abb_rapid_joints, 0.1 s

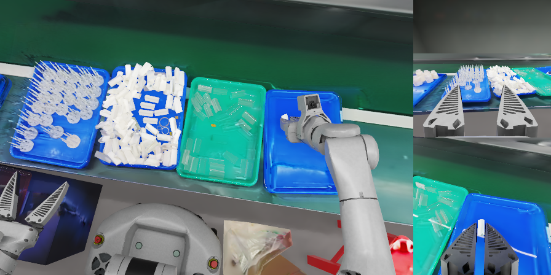R joints 18 -55 -74 -67 64 -56 17, 669 -374 35, 40 14 -91, 34 -94 0, 23. L joints 127 -3 -8 -163 -6 18 -5, 341 257 172, 93 -1 -37, 0 -100 1, 119. Camera 354 -165 947, 23 4 -97, 19 -98 1
T_ROB_R: MoveAbsJ [17.8,-54.8,-74.0,-66.8,64.2,-56.4,16.8], vmax, fine, tool0;
T_ROB_R: g_MoveTo 23.1;
T_ROB_L: MoveAbsJ [127.2,-3.1,-8.3,-163.0,-6.1,17.9,-5.5], vmax, fine, tool0;
T_ROB_L: g_MoveTo 118.7;

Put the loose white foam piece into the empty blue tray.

T_ROB_R: MoveAbsJ [19.5,-56.2,-73.2,-69.7,65.1,-59.4,16.2], vmax, fine, tool0;
T_ROB_R: g_MoveTo 26.4;
